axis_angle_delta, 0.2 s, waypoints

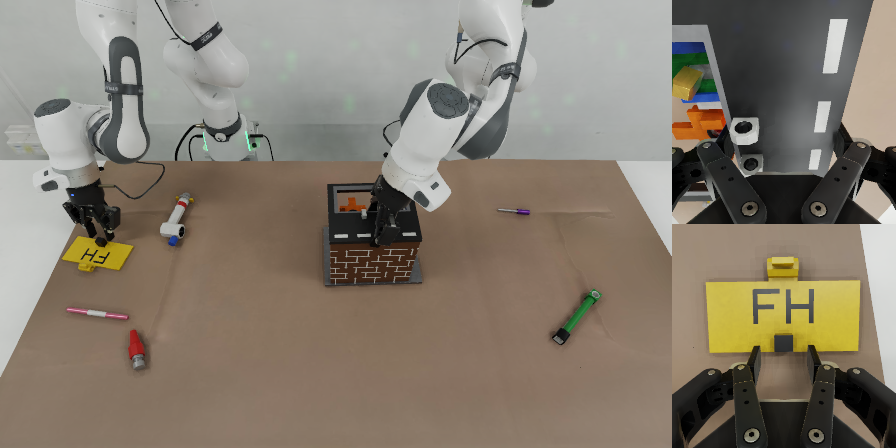R 457 -642 31, 28 -6 -96, -21 -98 0, 48. L 545 44 176, 2 -26 -96, 100 3 1, 81. Camera 1058 -40 876, -60 1 -80, 0 100 1

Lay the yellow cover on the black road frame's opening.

right position: 1.0 0.0 -0.1; rotation: 0.90 -0.09 0.42 0.4
left position: -0.1 0.0 -0.6; rotation: 0.49 0.77 0.42 0.7; gripper: 4.1
